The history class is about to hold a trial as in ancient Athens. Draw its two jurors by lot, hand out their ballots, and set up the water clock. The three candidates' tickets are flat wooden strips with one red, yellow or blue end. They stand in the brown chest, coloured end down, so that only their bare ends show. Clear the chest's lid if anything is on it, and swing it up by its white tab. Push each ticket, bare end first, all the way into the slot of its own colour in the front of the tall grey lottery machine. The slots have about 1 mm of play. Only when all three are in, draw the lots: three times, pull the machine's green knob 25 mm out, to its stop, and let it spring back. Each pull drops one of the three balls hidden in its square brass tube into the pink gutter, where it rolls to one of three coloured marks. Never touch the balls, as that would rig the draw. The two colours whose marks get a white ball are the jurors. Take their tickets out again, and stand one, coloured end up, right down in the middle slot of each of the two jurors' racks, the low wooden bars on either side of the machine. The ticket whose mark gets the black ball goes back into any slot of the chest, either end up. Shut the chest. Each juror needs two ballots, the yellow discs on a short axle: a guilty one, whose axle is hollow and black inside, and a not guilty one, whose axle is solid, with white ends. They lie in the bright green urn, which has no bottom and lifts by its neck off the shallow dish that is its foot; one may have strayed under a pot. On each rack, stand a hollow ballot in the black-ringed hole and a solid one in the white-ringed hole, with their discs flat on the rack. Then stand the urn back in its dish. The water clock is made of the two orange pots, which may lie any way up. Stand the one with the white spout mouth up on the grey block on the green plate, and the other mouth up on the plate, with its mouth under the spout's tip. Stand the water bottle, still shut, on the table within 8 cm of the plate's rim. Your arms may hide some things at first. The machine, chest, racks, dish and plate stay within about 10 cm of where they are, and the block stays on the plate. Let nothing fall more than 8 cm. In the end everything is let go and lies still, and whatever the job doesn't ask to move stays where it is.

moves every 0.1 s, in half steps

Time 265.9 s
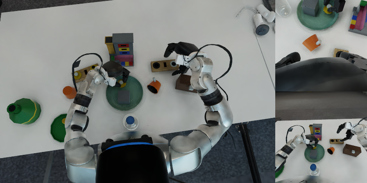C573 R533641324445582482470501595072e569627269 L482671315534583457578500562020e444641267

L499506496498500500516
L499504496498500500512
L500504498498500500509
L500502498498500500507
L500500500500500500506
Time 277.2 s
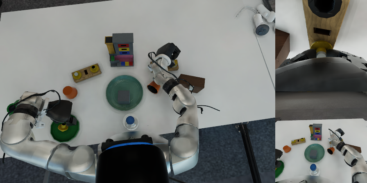C573 R545670342561579491488520597015e542635283 L420669269469585458594522475030e420609253

R501504496517498537500
R501506496518498539500
R501508496515498537500
R503506495515500535500
R499510496510498524500
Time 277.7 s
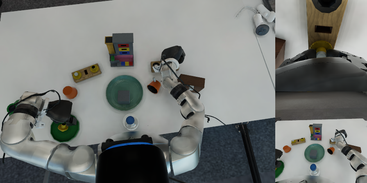C573 R547671341539592504485503599015e550638278 L420669269469585458594522475030e420609253

R496512499505500513500
R496512499500500506500
R496512499
R495512497
R495510495
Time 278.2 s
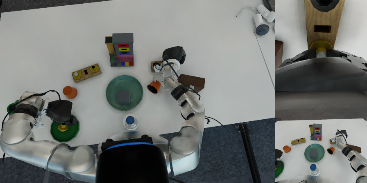C573 R547672341536593506485499599015e551639278 L420669269469585458594522475030e420609253

R495510495
R493510496
R495510495
R495510495
R495508495
R495508495
R500500500500500500500
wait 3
L497510495500502500500
L493520489
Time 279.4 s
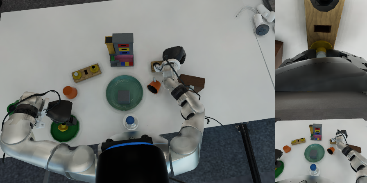C573 R547672341535593506485499599015e551639278 L420670269469586458594522475030e420609253

L490528486500506500500
L490530484500506500500
L493520489
L497510495
L499504496
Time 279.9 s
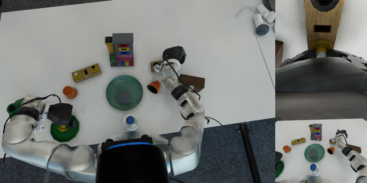C573 R547672341535593506485499599015e551639278 L419673267468586460594522473030e420611253

L499504496
L499502496498502500477
L499502494496502501477
L499502496498500500484
L501502496498500500495
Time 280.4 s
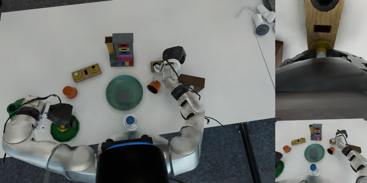C573 R547672341535593506485499599015e551639278 L418674267468586460594522472017e420611253

L501502498498500500495
L500502498498500500495
L500482498498500500504
L500462498
L502446500
L502442501
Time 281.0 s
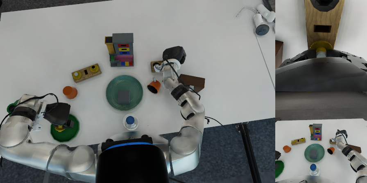C573 R547672341535593506485499599015e551639278 L418667266468585459594522473017e420608251

L502462501
L502482500e502482501
L502496501e503488503
L505498503
hold
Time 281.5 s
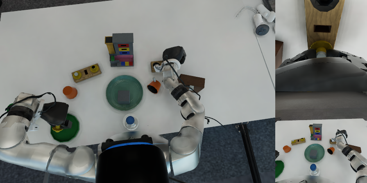C573 R547672341535593506485499599015e551639278 L418664266467584458593522472017e420605251

L503498505
L503498505
L501498504
hold
hold
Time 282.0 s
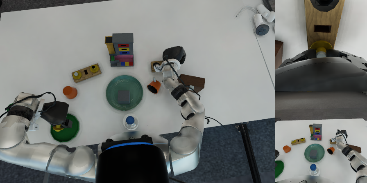C573 R547672341535593506485499599015e551639278 L418664266468585459593522472017e420605251

hold
hold
R500500500500500500522 L514494525508496498500
R500500500500500500522 L529488551514494497500
R500500500500500500515 L540482568519490495500
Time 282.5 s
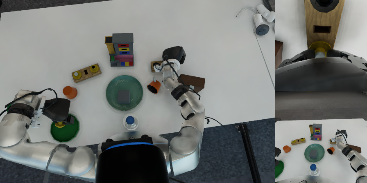C573 R547672342535593506485499599020e551638278 L421663272469587462594523475017e420605253

R498486499500500500512 L546482569521488495500
R495472497500500500510 L550482568523488494500
R494462500500500500508 L554484567523488492500
R485456499506492499507 L558486568525488492500
R476454496508482498507 L561488565527486491500
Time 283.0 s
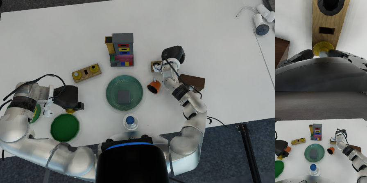C573 R545669339534594503482503598026e553637277 L431661285474593474596523487017e422605256

R469458493508478498506 L563488565529486491500
R467464490508474498506 L569488561529486491500
R464468488508474500506 L571490561529486491500
R466468488508474500506 L569492555526486489500
R464468488506474500506 L569494555526486489500
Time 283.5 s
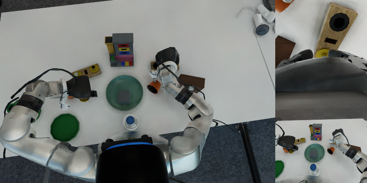C573 R537664335532594510463503593027e557636275 L444660297480597491598521501017e422606257

R466468486506472500506 L571494554529486491500
R468470487506474500506 L566492552527488491500
R466470486506474500506 L568492549529486491500
R462468487506472500506 L572494550531486490500
R468472487506474500505 L564494544529486491500
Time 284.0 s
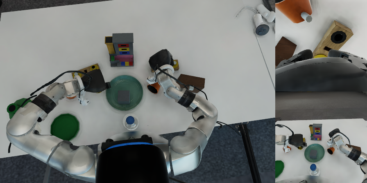C573 R530661331530594516446503584028e560635274 L457661306483598506598516513017e423608260

R466472488505474503506 L566494543529486493500
R464470486507472502506 L569494545531484492500
R466470488507476502505 L563492540530488495500
R481472499509486504505 L557496529530488495500
R493478506507496504505 L550498520528488495500
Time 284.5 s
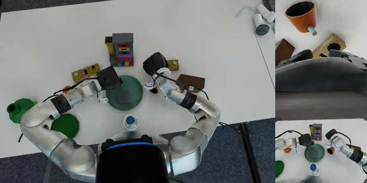C573 R523659326527594520432504573028e561633274 L471663313486597521597508524017e427615265

R500480510507500504505 L549498515525490494500
R500480510507502502505 L540494513521492495500
R501480512509502502505 L525492510516496496500
R501480512509502502505 L518498506512498499500
R502484510507502502505 L516504504510498500500
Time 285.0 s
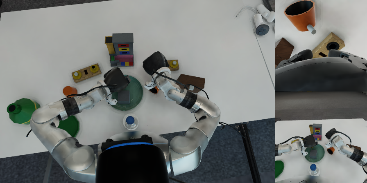C573 R523658327526594521431503573028e561633274 L478665315487594531595503530017e429621267

R502488508505500503505 L517508502508498498500
R501494504504500501505 L513506503508498498500
R500498502502500500505 L512504505508500498500
R500500500500500500505 L514504505508500498500
R500500498500500500505 L514504505508500498500
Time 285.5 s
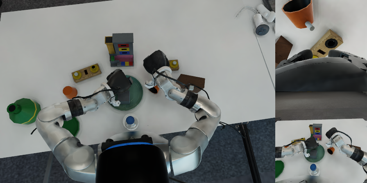C573 R523656328525594524432500573028e562633274 L480669314487593533595502532017e431625268

R500502498500500500505 L511498503508500498500
R500502498500500500505 L507492504506500499500
R502502500498500500505 L507490502
R500502498498500500505 L507492502
R500502498498500500505 L507490502
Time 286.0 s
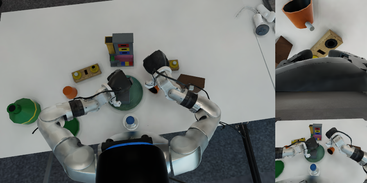C573 R523656328525594524432500573028e562633274 L480669315486593534594502533017e432626268

R500502500500500500505 L509490502
R500502500500500500505 L507492502
R500500500500500500505 L504494501
R500500500500500500505 L502496501
R500500500500500500505
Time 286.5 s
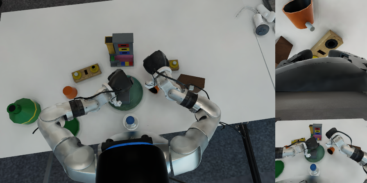C573 R523656328525594523432500573028e562633274 L481668315487593536595501532017e432626268

R500500500500500500505
R500500500500500500505
R500500500500500500505
R500500500500500500505 L500506500
R500500500500500500505 L500512500
R500500500500500500505 L498514500
R500500500500500500505 L498516500
R500500500500500500505 L498518499
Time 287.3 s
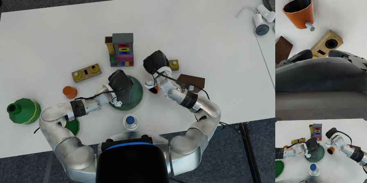C573 R523656328525594523432500573028e562633274 L481670315487593536595500532017e433627268

R500500500500500500505 L500516498
R500500500500500500505 L498508499
R500500500500500500505 L498504500
R500500500500500500505
R500500500500500500505
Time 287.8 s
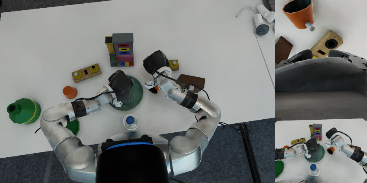C573 R523656328525594523432500573028e562633274 L481671315487592536595500532017e433628268

R500500500500500500505 L500504498500502500523
R500500500500500500505 L500502498500502500523
R500500500500500500505 L500502498500500500516
R500500500500500500505 L498502499500500502512
R500500500500500500505 L500500500500500500509
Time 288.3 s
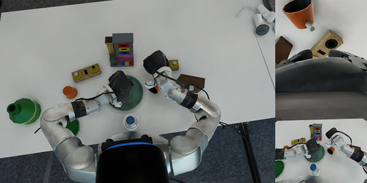C573 R523656328525594523432500573028e562633274 L481672315488592536595500532028e433628268

R500500500500500500505 L500500500500500500507
R500500500500500500505 L500500500500500500506
R500500500500500500505 L500500500500500500506
R500500500500500500505 L500500500500500500505
R500500500500500500505 L500500500500500500505
R500500500500500500505 L500500500500500500505
R500500500500500500505 L500500500500500500505
R500500500500500500505 L500500500500500500505
R500500500500500500505 L500482500500500500505
R500500500500500500505 L500462500500500500505
R500500500500500500505 L502446500500500498505
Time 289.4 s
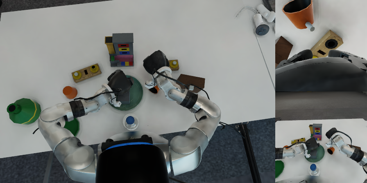C573 R523656328525594523432500573028e562633274 L481668315487592537595501532029e432626268

R500500500500500500505 L506442499500500498505
R500500500500500500505 L506464499500500498505
R500500500500500500505 L506482499500502498505
R462494487500484500505 L460478489500484490507
R421486472500468500505 L415464480500470482507
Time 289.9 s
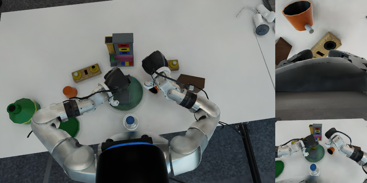C573 R519656327523594524428500570028e560633275 L475662314486593535593500538030e428621265

R396494462500454498505 L390454472500458475508
R392510457500452498505 L395452468501458471508
R395526458499454496505 L397456468502454468509
R395530460501454498505 L395460466502452467508
R407538467501458498505 L391466467502446465510
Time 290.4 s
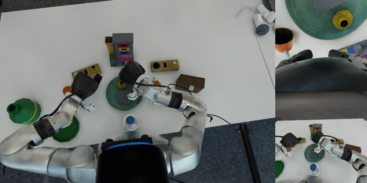C573 R495659318513594530409499540028e551637279 L448653306492595531570484569034e418611245

R418544469501462496505 L387470468501442463509
R432546476501470496505 L387476466501438461511
R441546480501474498505 L382478465501436461510
R468532487501484498505 L380482464500432459511
R486518493500492498505 L375486463500430459510
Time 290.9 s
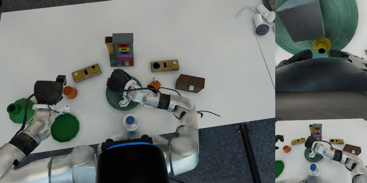C573 R482666313507594533403500523028e543640279 L423647298503595530524470592041e419598232

R497508497500496498505 L373492459500426457511
R499504496500498498505 L370494456498424457510
R497504495500498500505 L370496456500424459511
R497502495498498500505 L367494455500422459510
R497502497500498500505 L369496454500420459512
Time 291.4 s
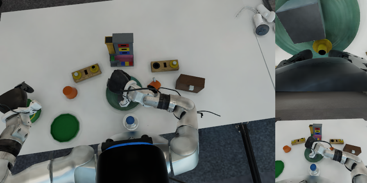C573 R482667313508594533402501522028e543640279 L396646290514593533463474589048e421595230

R497500497500498500505 L369494454501420461510
R498500499500500500505 L384504455501420461512
R498498499500500500505 L390510453499420461510
R500498500500500500505 L406524453499418461511
R500498500500500500505 L414530453499418463510
